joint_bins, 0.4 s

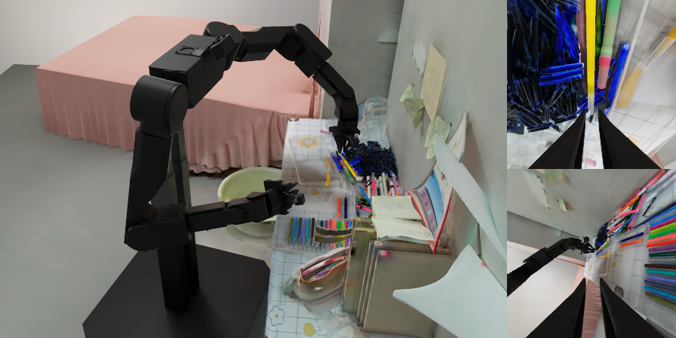R joints 6 15 20 -110 -80 1 46, 431 -12 166, 40 91 -13, 31 -27 -91, 19. L joints 65 -60 -103 69 59 -35 -42, 500 445 41, 0 -1 -100, -83 -56 1, 17. Torso joints 60. Base. Camera 716 -1203 1067, -27 78 -56, 94 33 0

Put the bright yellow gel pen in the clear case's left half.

128 128 128 128 128 128 128 48 126 128 127 125 126 128 132 43 128 128 128 128
